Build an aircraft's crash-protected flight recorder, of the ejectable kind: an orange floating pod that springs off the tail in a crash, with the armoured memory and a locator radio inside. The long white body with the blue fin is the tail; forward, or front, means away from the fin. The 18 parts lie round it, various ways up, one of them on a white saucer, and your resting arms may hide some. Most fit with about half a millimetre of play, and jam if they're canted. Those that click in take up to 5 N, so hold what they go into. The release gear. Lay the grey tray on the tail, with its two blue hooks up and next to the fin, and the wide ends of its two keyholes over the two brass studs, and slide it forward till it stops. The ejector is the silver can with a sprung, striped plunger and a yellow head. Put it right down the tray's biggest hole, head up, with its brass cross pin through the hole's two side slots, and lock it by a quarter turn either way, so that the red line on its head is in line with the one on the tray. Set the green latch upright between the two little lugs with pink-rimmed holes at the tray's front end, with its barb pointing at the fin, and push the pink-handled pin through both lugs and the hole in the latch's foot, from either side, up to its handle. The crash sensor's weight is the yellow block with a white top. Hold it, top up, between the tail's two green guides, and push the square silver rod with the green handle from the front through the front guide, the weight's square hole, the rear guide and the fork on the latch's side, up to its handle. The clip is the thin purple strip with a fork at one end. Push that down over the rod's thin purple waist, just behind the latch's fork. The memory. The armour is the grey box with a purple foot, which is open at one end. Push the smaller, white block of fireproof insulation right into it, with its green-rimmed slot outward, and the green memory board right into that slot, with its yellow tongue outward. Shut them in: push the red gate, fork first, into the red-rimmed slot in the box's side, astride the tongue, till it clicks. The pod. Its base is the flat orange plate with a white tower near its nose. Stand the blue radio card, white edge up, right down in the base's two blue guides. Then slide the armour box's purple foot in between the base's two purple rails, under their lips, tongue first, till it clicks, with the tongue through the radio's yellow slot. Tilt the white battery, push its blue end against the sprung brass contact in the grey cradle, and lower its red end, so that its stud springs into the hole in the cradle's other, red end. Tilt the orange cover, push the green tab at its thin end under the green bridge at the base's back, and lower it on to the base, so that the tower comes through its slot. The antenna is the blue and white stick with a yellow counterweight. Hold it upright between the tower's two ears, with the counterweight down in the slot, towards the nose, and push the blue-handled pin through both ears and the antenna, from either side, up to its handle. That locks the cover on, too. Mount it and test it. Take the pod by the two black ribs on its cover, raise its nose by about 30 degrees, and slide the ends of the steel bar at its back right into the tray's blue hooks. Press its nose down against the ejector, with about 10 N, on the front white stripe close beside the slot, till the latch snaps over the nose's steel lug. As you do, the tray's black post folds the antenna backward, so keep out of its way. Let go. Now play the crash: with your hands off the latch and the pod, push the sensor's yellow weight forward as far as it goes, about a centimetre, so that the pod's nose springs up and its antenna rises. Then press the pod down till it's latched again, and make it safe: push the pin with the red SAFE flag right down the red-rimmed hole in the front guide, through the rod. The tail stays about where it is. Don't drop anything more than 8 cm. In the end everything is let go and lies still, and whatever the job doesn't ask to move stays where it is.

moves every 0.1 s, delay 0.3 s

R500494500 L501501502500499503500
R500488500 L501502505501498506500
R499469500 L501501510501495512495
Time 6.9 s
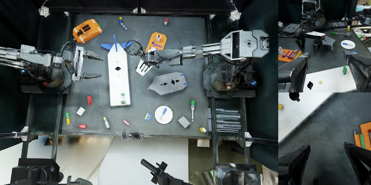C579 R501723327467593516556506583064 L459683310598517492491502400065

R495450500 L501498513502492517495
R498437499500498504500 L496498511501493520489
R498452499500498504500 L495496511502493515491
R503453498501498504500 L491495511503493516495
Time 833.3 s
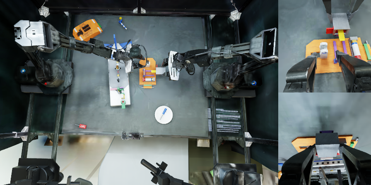C579 R530731321462592501497500400040 L507728331581559499498501400035

L503487503500499497500
L503487502500500497500
L503487502501500497500
L504487503501499497500
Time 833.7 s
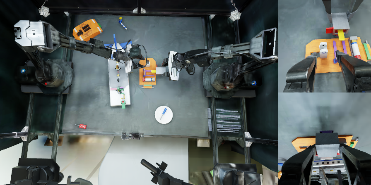C579 R530731321462592501497500400040 L507728331581559499498501400035

L504487503500499497500
L504487502500500497500
L504486502501500497500
L503487503501499497500
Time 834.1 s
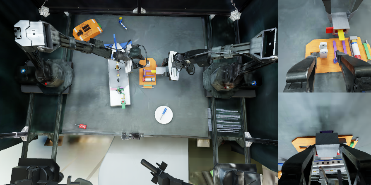C579 R530731321462592501497500400040 L507728331581559499498501400035

L503487503500499496500
L503487502500499497500
L503487502500500497500
L502488502
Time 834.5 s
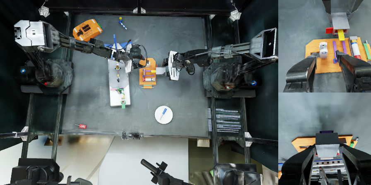C579 R530731321462592501497500400040 L507728331581559498498501400035

L503487503501499497500
L503487503501499497500
L503487503500499497500
L503487502500500497500
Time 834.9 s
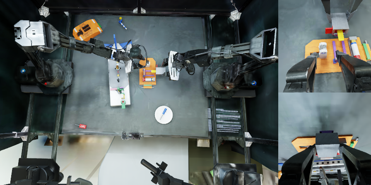C579 R530731321462592501497500400040 L507728331581559498497501400035

L503488502
L503487503501499497500
L503487503500499497500
L503488503500499497500
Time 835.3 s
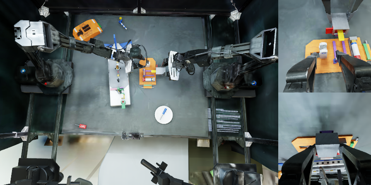C579 R530731321462592501497500400040 L507728331581559498497501400035

L503488503501500497500
L503488503501500497500
L503487503501500497500
L503487503500499497500
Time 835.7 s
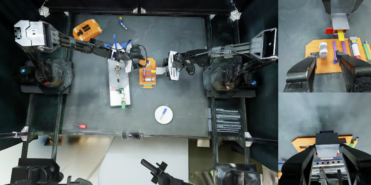C579 R530731321462592501497500400040 L507728331581559498498500400035

L503487503500499497500
L503487503500499497500
L503487503501499497500
L505487504501499496500
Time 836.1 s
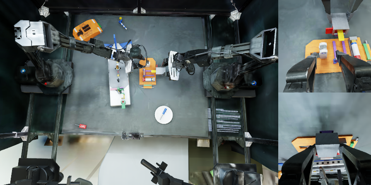C579 R530731321462592501497500400040 L507728331581559498497501400035

L507488504501499496500
L510491505500499495500
L512493505500499495500
L511492505501499495500
L510492505501499495500
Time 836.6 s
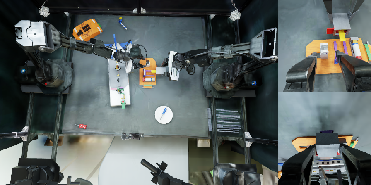C579 R530731321462592501497500400040 L507728331581559499498501400035

L509492504500499496500
L509493504500499496500
L508491503501499496500
L507490503501499496500
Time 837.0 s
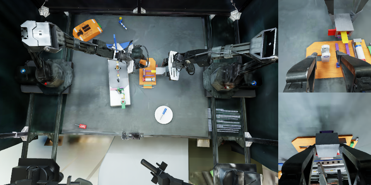C579 R530731321462592501497500400040 L510730332582557499498501400035

L507489502500499497500
L506487501500500497500
L505486501501500497500
L505486501501500496500
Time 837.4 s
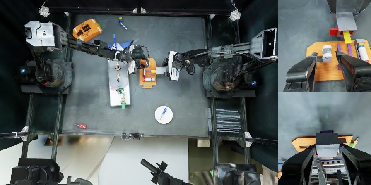C579 R530731321462592501497500400040 L511732333582557500499501400035

L505486501500500496500
L504486501500500497500
L504485501501500497500
L504486502501499497500
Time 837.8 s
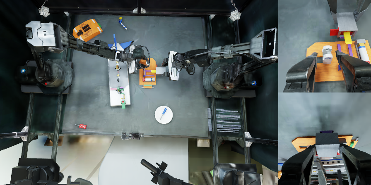C579 R530731321462592501497500400040 L512733333583557500499501400035

L504485502500499497500
L504486501500500497500
L504485501501500497500
L505485501501500496500
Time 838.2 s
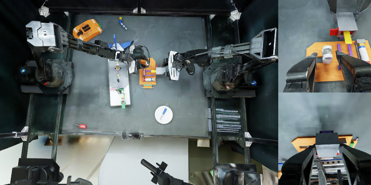C579 R530731321462592501497500400040 L512733333582557500499501400035

L505485501501500496500
L505485501501500496500
L504485501501500497500
L504485501500500497500
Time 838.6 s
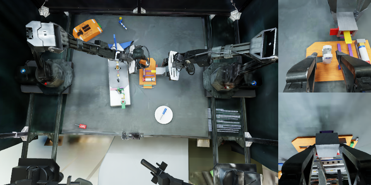C579 R530731321462592501497500400040 L511733333582557500499501400035

L504486501500500497500
L504486501501500497500
L505485502501499496500
L505485502501500496500
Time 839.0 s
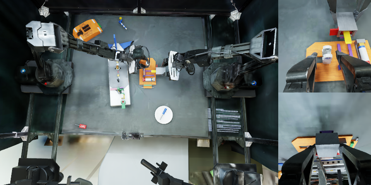C579 R530731321462592501497500400040 L511733332582557500499501400035

L504485500500500497500
L504486501500500497500
L504485501500500497500
L504485502501499497500
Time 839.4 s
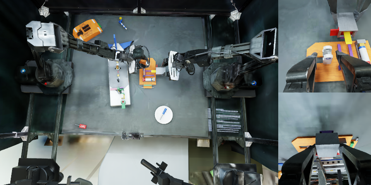C579 R530731321462592501497500400040 L512733333583556500499501400035

L505485502501499496500
L505484501500500496500
L505485500500500496500
L504485501501500497500
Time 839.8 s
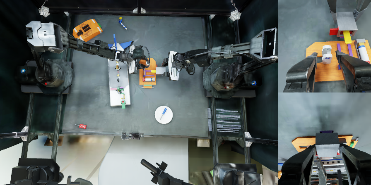C579 R530731321462592501497500400040 L511733332582557500499501400035

L504485501501500497500
L504485501501500497500
L504485501501500497500
L505485501501500496500
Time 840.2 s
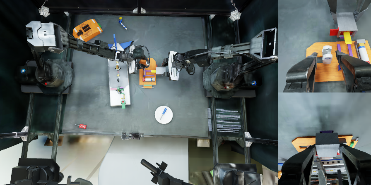C579 R530731321462592501497500400040 L512733333582557500499501400035

L505485501501500496465
L505485501500500496465
L504485500500500497480
L504485501501500497483
L504485501501500497483
L504485501500499497483
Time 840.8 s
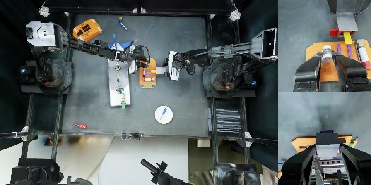C579 R530731321462592501497500400040 L512733333583556500499501400018

L502489502501499498490
L500492502501499499490
L499494501501500500490
L497497502501500501490
L496499502501499502490
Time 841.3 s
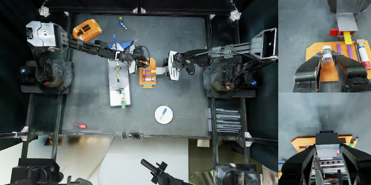C579 R530731321462592501497500400040 L512733333583556500499501400018

L494501503501499503490
L493503502501499503490
L494501503
L493502503
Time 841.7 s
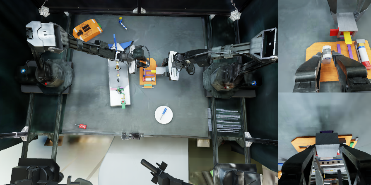C579 R530731321462592501497500400040 L512733333582557500500501400018

L493502503
L494502503
L493502502
L494502503
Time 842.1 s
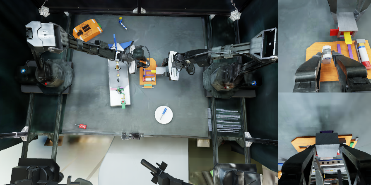C579 R530731321462592501497500400040 L512733333582557501500501400018

L494502502
L494502502
L494501502
L494502502
L494502502
L493502503
L494501503
L494502502
R500502500 L494502502
R500504501 L494502502
R500507500 L493502503
R502511500 L493502503
R502512500499499499490 L493502503
R501512501 L494502502
R501512502 L494502502
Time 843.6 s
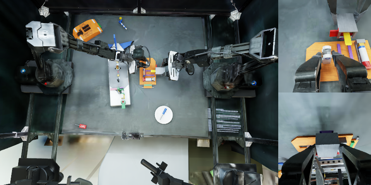C579 R530732322460592502496500400040 L512733333582557501500502400018

R502511503 L493502503
R502509502 L494502502
R502506502 L494502502
R502505502 L494502502
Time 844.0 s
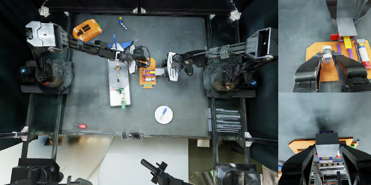C579 R529734321460592500498500400040 L512733333582557501500502400018

R502505502 L493502503
R502505502 L493502503
R503505502 L493502503
R502505501 L494502503
R502505501 L494502503
R502505501 L493502503
R502505501 L494502502
R502505501 L494502502
R502505502 L493502503
R502505501 L493502503
R502505501 L493502503
R502505502 L494502502
R502505502 L494502502
R502505502 L493502503
R502505502 L493502503
R502505502 L493502503
R502505502 L493502503
R502505502 L493502503
R502505502 L494502502
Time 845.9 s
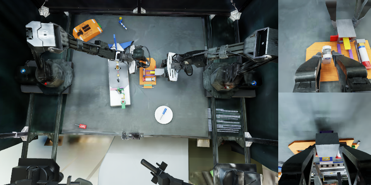C579 R529735321460592500498500400040 L512733333582557501500502400018

R502505502 L494502502
R502505502 L493502503
R502505502 L493502503
R502505502 L493502503
R502505502 L493502503
R502505502 L494502503
R502505502 L494502502
R502505502 L493502503
R502505502 L493502503
R502505502 L494502502
R502505502 L494502502
R502505502 L494502502
R502505502 L493502503
R504507503 L493502503
R506510504501500498490 L493502503
R505509504 L494502502
R505509503 L494502503
R503505503 L493502503
R504505502 L493502503
R504504502 L494502502
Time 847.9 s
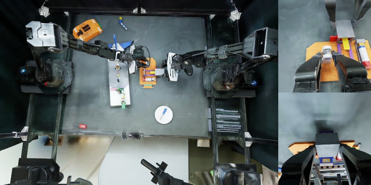C579 R529736322460592501499501400040 L512733333582557501500502400018

R504504502 L494502502
R504504502 L493502503
R503504502 L493502503
R503504502 L493502503
R503504502 L493502503
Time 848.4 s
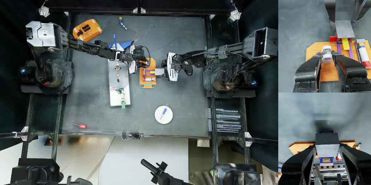C579 R529736322460592501499501400040 L512733333582557501500502400018

R503504502 L494502503
R503504502 L494502503
R503504502 L493502503
R503504502 L493502503
R501504502 L493502503
R500504502 L493502503
R499504502 L493502503
R497503502 L494502503
R495501502 L494502503
R493501502 L493502503
R493501502 L493502503
R493502502 L493502503
